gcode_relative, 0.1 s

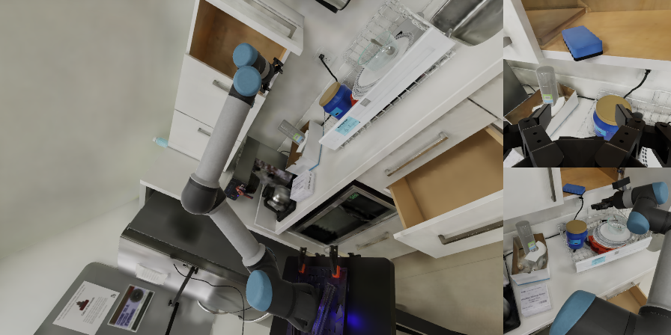R 788 -189 482, 66 57 -49, 60 -79 -13, 76. Camera -5 -777 551, 49 86 -16, 30 -34 -89

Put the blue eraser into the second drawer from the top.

G91 G1 X8.8 Y6.2 Z13.5 A-1.0 B-0.9 C1.4 S75.6
